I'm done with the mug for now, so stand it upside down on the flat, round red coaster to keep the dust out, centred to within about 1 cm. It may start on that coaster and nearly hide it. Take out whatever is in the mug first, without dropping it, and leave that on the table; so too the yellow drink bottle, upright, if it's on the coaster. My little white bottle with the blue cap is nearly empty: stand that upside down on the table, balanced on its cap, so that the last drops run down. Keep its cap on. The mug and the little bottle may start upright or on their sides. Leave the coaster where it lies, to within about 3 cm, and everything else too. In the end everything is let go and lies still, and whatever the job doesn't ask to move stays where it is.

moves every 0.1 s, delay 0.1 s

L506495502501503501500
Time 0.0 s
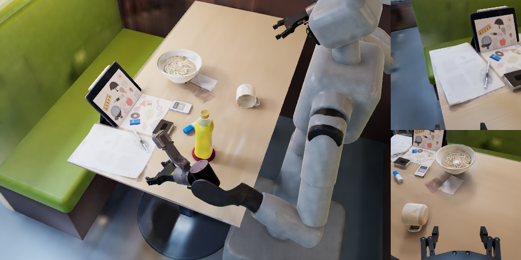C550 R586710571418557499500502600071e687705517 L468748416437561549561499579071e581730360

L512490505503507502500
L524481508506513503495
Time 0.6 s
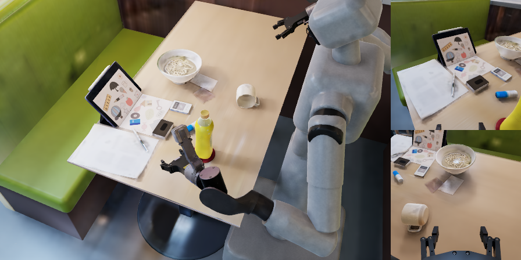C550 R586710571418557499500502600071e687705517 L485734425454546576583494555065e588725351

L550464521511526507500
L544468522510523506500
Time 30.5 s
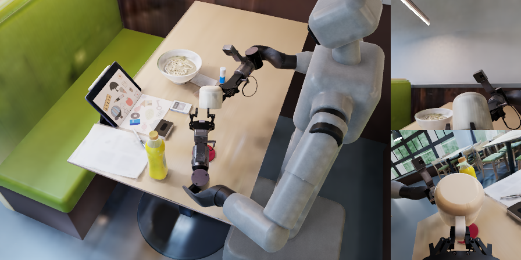C550 R525733488444512418426538556015e642726539 L508725465503471596600498497034e552710348

R486538457528498501490 L502503436e518475471
R488538458527498501490 L502502445e515478477
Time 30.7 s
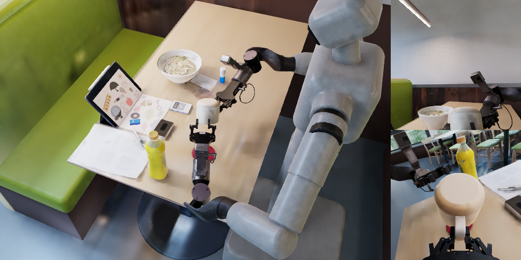C550 R523742481444529422426525562015e639726539 L509726452503471596600498496034e555705342

R489536463525497502490 L502502454
R492531472518498501490 L501502469
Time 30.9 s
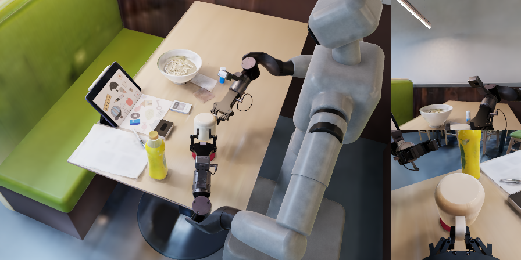C550 R520751474445544429425512565015e634728538 L510725442503471596600498497034e558701337

R494526480513498501490e486507490 L500502480
R496518491507499501490 L500501491
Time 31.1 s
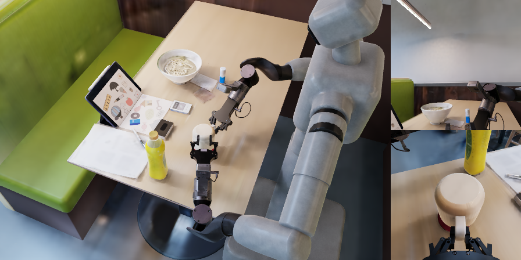C550 R519758469446552434424503565015e631729537 L510726436502472596600497497034e559698335

R498510495 L500501497
R498504499
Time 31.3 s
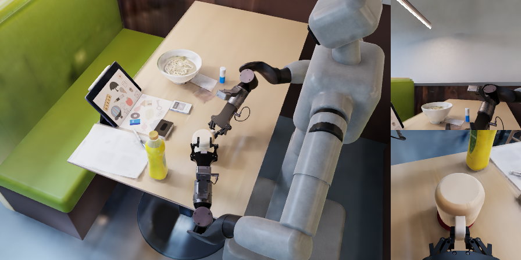C550 R519761467446554435424500564015e630730535 L510726435502472596600497497034e559697335

R499502499
hold
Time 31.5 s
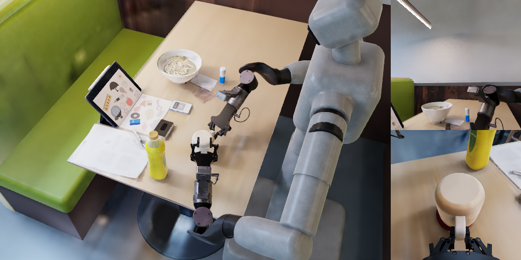C550 R519762467446554436424500565015e630730535 L510726435502472596600497497034e559697335

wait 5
R500500500
R501501499
R502502499
R503503498
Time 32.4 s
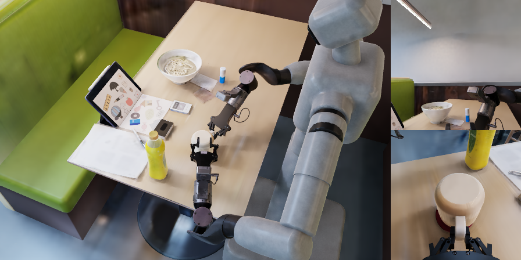C550 R519762467445554436424500565015e630730535 L510726435502472596600498497034e559697335

R502503498
R502503499
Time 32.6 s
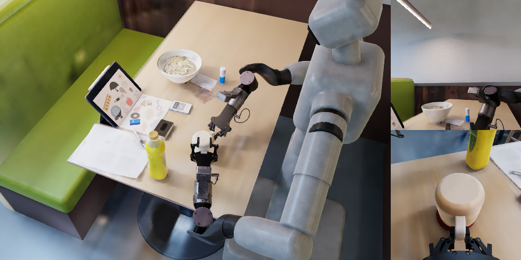C550 R519762467445554436424500565015e630730535 L510726435502472596600498497034e559697335

R502502499
R502503500
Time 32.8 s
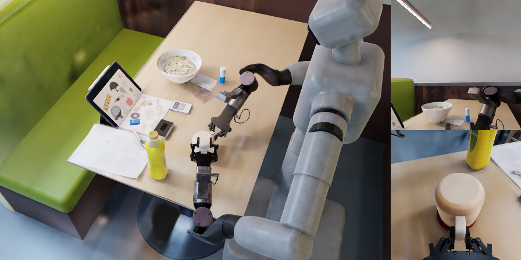C550 R519762466445554436424500565015e630730535 L510726435502472596600498497034e559697335

R501504500
R501505500
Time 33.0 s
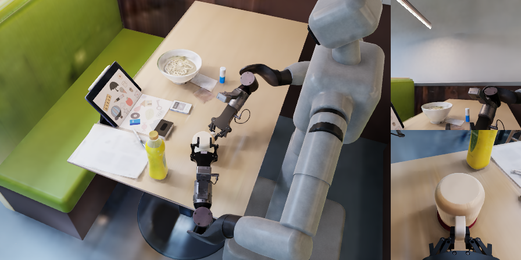C550 R519763466445553436424500565015e630730535 L510726435502472596600498497034e559697335

R501504500
R501504500
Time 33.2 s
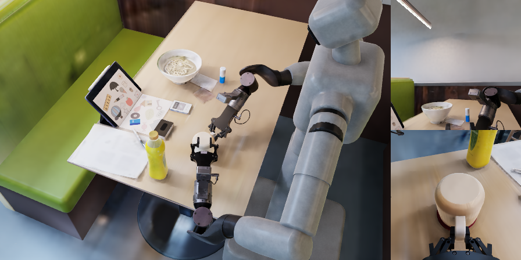C550 R519764466445554436424500565015e631730535 L510726435502472596600498497034e559697335

R501504500
R501504499
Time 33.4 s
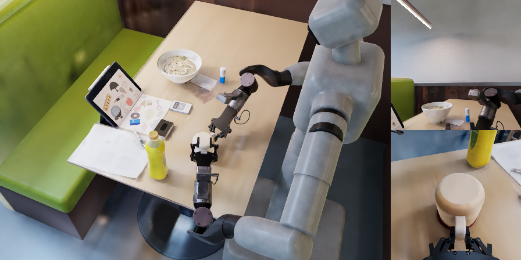C550 R519764466445554436424500565015e631730535 L510726435502472596600498497034e559697335

R501504499
R501504499
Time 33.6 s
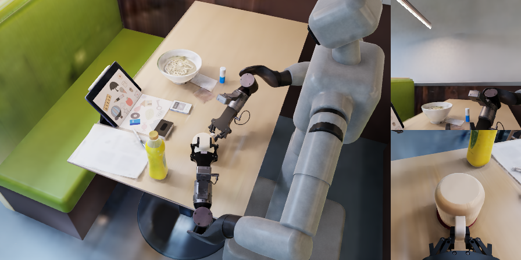C550 R519765466445554436424500565015e631730534 L510726435502472596600498497034e559697335

R501503500
R501503500
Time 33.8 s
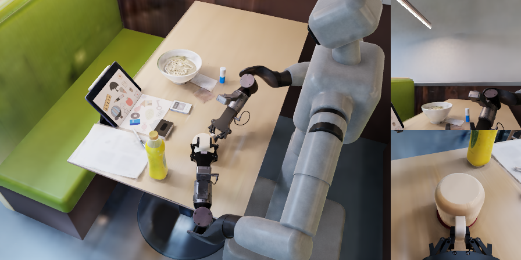C550 R519765466445553436424500565015e631730534 L510726435502472596600498497034e559697335

R501504500
R501505500
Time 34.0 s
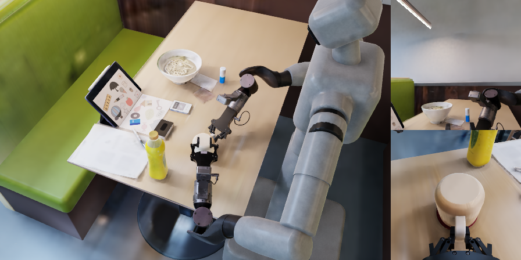C550 R519765466445553436424500565015e631730534 L510726435502472596600498497034e559697335

R501506500
R502506500
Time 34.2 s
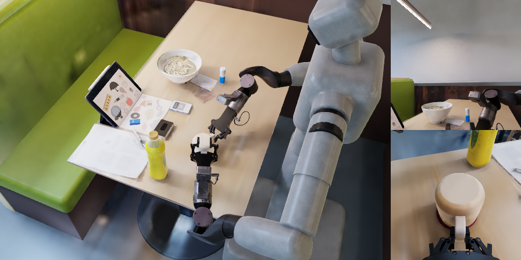C550 R519765466445553435424499564015e631730534 L510726435502472596600498497034e559697335

R500500500500500500490
hold
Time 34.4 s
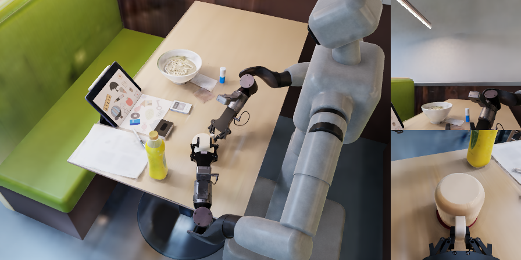C550 R519765466445553435424499564015e631730534 L510726435502472596600498497034e559697335

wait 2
R500501500500500500529
R500501500500500500530
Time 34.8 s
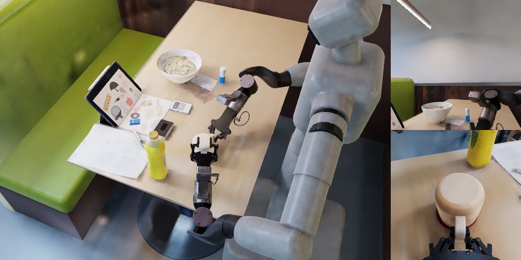C550 R519765466445552435424499564017e631730534 L510726435502472596600498497034e559697335

R501501500500500500524
R501501501500500499507
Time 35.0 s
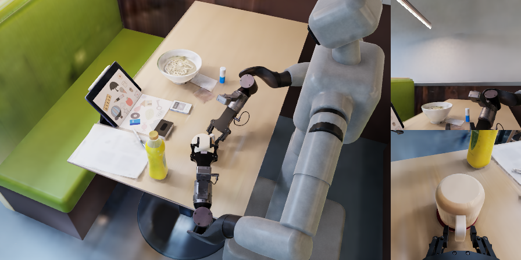C550 R519765466445552435423499564040e631730534 L510726435502472596600498497034e559697335

hold
hold
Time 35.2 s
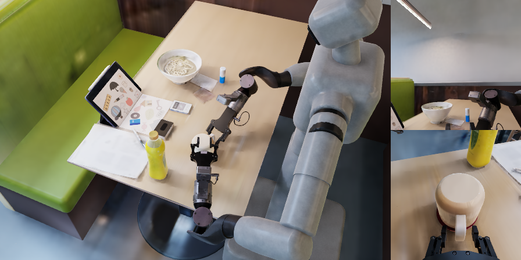C550 R519765466445553435424500564043e631730534 L510726435502472596600498497034e559697335

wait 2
R501499502
R504494506
R507490509
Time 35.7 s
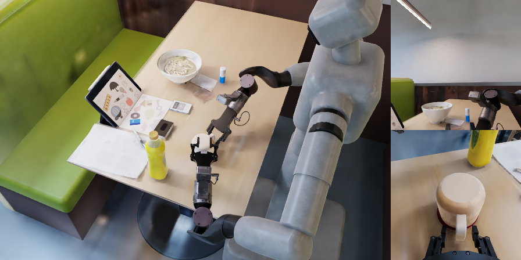C550 R519765466445553435423500564043e631730535 L510726435502472596600498497034e559697335

R513482515
R517475519
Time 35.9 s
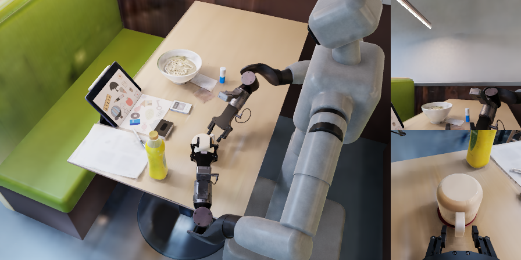C550 R521762468445553435423500564043e633729536 L510726435502472596600498497034e559697335

R520467525
R523462527
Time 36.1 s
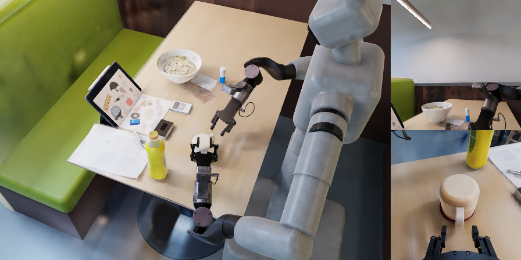C550 R525756473446553435423500564043e636726540 L510726435502472596600498497034e559697335

R521464525
R518468522
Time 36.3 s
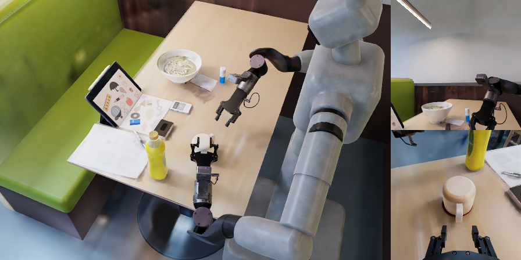C550 R529748478445552435423500564043e641723544 L510726435502472596600498497034e559697335

R513477516
R509486511
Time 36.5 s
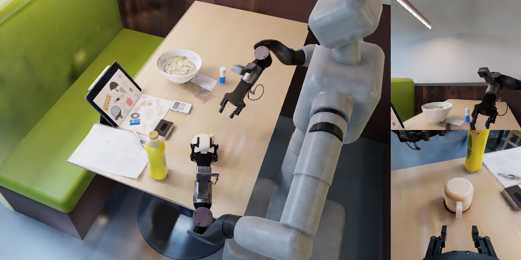C550 R532742482445552435423500564043e644720546 L510726435502472596600498497034e559697335

R505494505e506499499
R502499502e503502497
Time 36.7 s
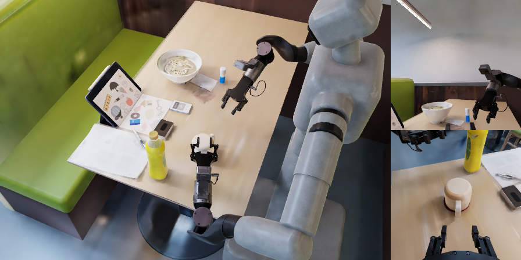C550 R534740484445553435423500564043e645718547 L510726435502472596600498497034e559697335

hold
hold
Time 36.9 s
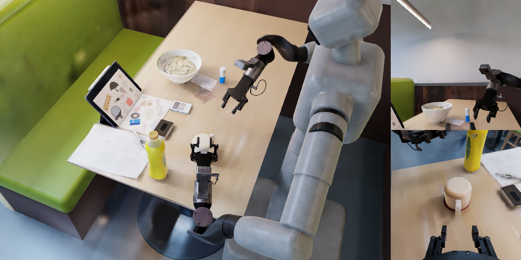C550 R534740484445553435423500564043e646718547 L510726435502472596600498497034e559697335

hold
hold
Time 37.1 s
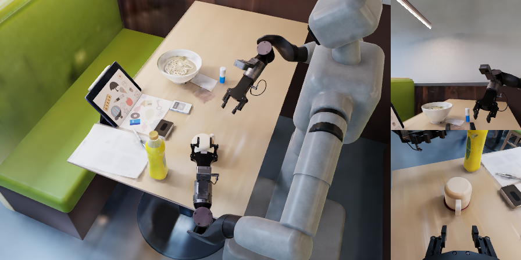C550 R534740484445553435423500564043e646719547 L510726435502472596600498497034e559697335

hold
hold
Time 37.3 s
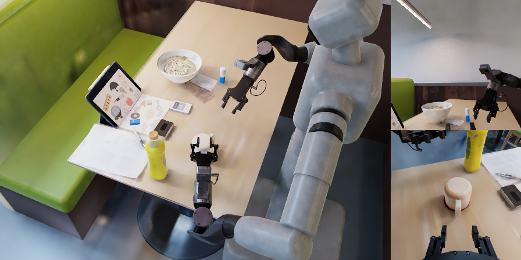C550 R534740484445553435423500564043e646719547 L510726435502472596600498497034e559697335

hold
hold
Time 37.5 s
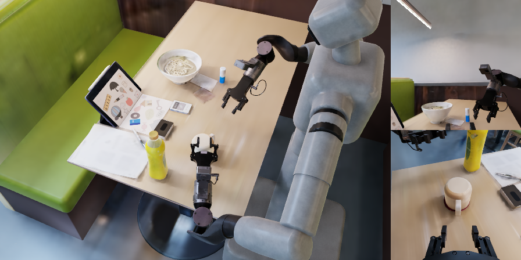C550 R534740484445553435423500564043e646719547 L510726435502472596600498497034e559697335

hold
hold
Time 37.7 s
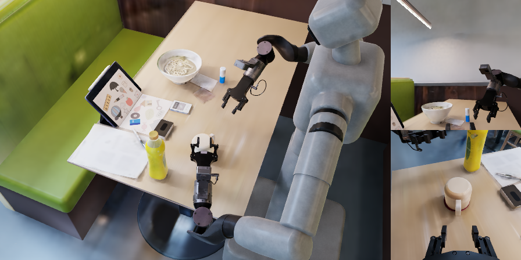C550 R534740484445553435423500564043e646719547 L510726435502472596600498497034e559697335

hold
hold
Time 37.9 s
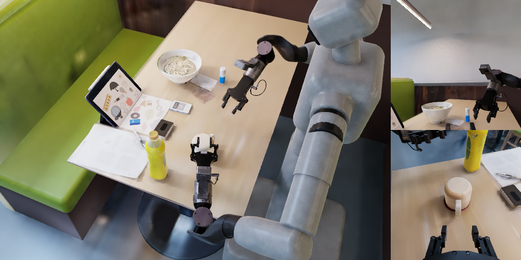C550 R534740484445553435423500564043e646719547 L510726435502472596600498497034e559697335

hold
hold
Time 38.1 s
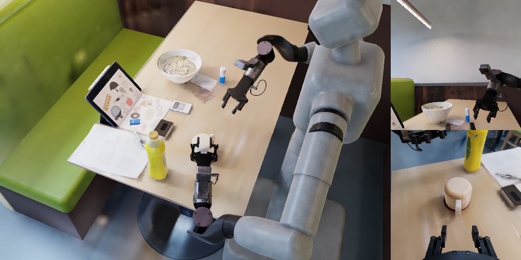C550 R534740484445553435423500564043e646719547 L510726435502472596600498497034e559697335

done
